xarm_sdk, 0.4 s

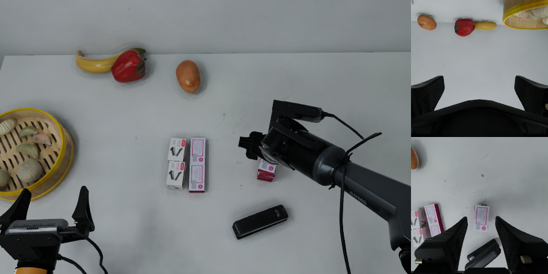R 316 -108 100, 33 -5 -94, -19 -98 -2, 56. L 183 300 196, 98 4 -20, -5 100 -3, 100. Camera 3 2 830, 43 4 -90, 3 -100 -3
right.set_servo_cartesian([315.5, -108.0, 100.4, -178.8, -19.4, -11.6])
right.set_gripper_position(479)
left.set_servo_cartesian([182.9, 299.6, 196.0, -171.0, 78.5, -168.4])
left.set_gripper_position(850)

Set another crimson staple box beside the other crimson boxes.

right.set_servo_cartesian([317.1, -108.2, 77.6, -179.9, -19.6, -17.5])
right.set_gripper_position(429)
left.set_servo_cartesian([182.9, 299.6, 196.1, -170.7, 78.6, -168.1])
